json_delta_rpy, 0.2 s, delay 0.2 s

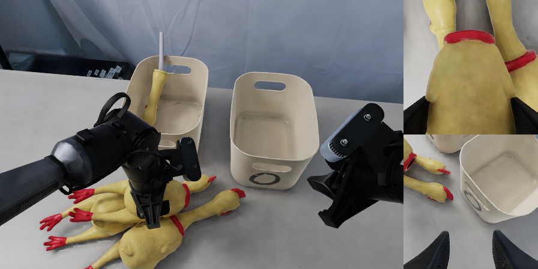R 336 -172 244, 47 41 -78, 77 -63 13, 42. L 341 107 100, 13 -1 -99, -95 -30 -12, 70. Camera 71 -16 651, 61 8 -79, 12 -99 0

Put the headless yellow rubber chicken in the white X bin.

{"left": {"position": {"x": -4.9, "y": 1.9, "z": 23.1}, "rotation": {"roll": -1.8, "pitch": -3.0, "yaw": -0.1}, "grip": 0.30}}
